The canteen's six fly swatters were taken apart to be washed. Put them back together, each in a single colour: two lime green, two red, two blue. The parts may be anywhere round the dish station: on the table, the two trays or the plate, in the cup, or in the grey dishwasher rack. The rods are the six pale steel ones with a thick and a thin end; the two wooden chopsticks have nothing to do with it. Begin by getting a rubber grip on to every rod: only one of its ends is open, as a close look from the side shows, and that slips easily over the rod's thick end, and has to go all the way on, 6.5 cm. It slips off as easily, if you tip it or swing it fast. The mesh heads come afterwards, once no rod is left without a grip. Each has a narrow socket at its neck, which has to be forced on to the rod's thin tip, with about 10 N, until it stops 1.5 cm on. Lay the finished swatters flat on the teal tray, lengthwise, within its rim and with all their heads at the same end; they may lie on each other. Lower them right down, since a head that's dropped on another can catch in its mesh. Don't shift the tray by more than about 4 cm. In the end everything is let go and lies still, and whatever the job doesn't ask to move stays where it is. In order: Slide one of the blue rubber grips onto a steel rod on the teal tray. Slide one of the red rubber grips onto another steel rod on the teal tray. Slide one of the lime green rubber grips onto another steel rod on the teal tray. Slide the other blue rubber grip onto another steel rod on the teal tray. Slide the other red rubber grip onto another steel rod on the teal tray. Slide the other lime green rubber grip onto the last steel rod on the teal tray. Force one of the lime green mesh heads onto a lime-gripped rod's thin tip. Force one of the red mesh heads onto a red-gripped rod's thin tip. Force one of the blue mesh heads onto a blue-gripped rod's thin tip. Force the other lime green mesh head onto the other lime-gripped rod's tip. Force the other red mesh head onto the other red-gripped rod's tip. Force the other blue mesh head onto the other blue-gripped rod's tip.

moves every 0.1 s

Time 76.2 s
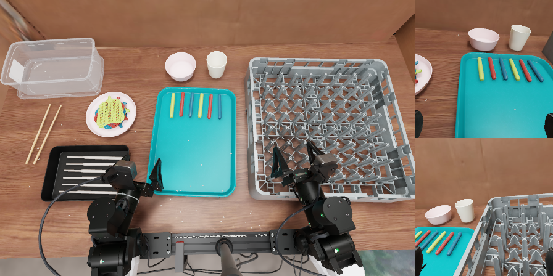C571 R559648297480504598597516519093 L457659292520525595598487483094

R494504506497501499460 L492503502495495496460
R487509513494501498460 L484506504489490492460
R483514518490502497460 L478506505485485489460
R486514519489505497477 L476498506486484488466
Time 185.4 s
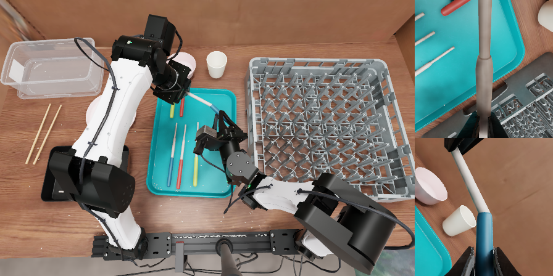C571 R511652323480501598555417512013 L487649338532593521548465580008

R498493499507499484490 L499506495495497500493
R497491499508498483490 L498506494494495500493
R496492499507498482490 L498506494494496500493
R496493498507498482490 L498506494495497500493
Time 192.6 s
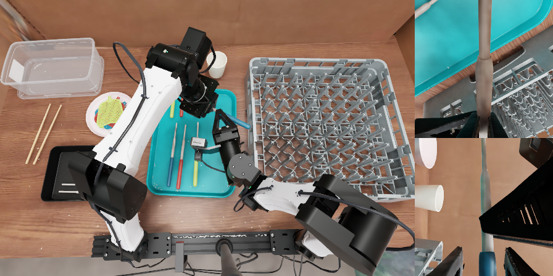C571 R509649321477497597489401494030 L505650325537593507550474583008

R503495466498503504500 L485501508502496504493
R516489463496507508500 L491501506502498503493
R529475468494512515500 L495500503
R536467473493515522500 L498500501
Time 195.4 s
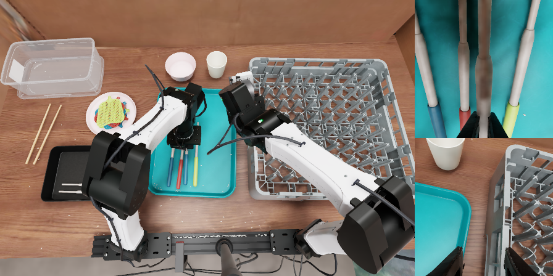C571 R531659338510570571598480505030 L484690307499598482600500497008

R503510521491514525500 L502522490498503501493
R502505514494510519500 L503517491498503500493
R501501507497507512500 L504516493498503500493
R499498502499504506500 L504514494498503500493
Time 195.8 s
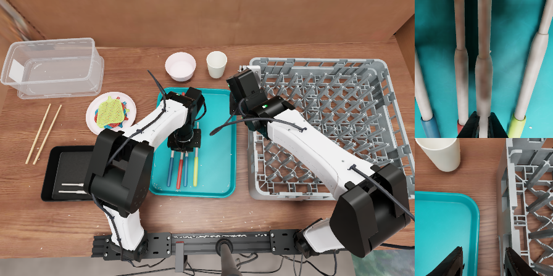C571 R531661342504576565600497497030 L484694306499598481600500497008

R501497502500503503500 L504514494498503500493
R503497502500503502500 L504511494498503500493
R503498502501503501500 L504509494499503500493
R503498503501503501500 L504508494499503500493
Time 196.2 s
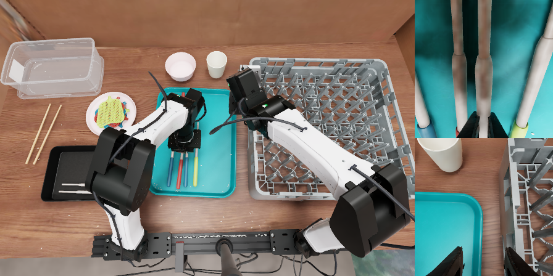C571 R530661342503576565600499496030 L484695306499598481600501497008

R504498502 L504507494499503500493
R503498502 L504506494499503500514
R503498501 L504505495499503500513
R502499501 L503504495499503500509
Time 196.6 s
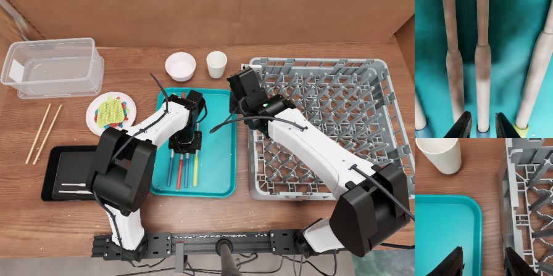C571 R531661342503576565600500495030 L484696305499598481600501496020

L502503497
L501503498
hold
L503492504
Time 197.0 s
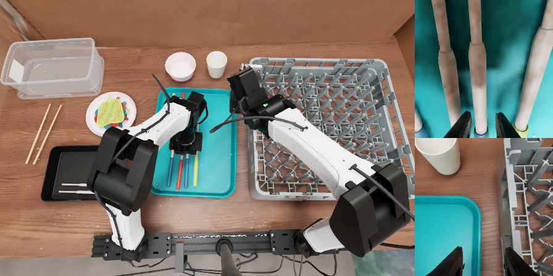C571 R531660342504576565600500494030 L484697304498598480600501494020

L505485508
L507481513
L506479513
L504481508
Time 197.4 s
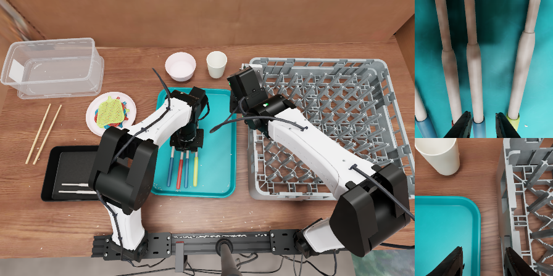C571 R531660342504575566600500494030 L485693306498598479600501494020

L502482505
L503481505
L503480507503499498500
L504479507503499498500
